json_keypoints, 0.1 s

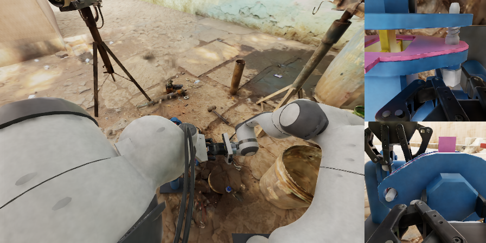R 472 -98 170, -2 100 0, 100 2 1, 63. L 387 -14 174, 6 3 -100, -100 -4 -7, 29. Camera 60 -12 919, 64 1 -76, 1 -100 -1
{"right": {"points": [474.8, -218.0, 169.8, 430.1, -99.1, 169.5, 513.6, -97.0, 170.4]}, "left": {"points": [378.9, -18.3, 293.3, 362.1, -15.4, 172.0, 411.2, -13.6, 175.2]}}

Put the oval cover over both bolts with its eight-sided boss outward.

{"right": {"points": [475.2, -213.0, 167.5, 450.0, -93.6, 167.8, 493.6, -92.4, 168.4]}, "left": {"points": [378.9, -18.2, 293.3, 376.7, -14.8, 172.9, 396.6, -14.1, 174.2]}}
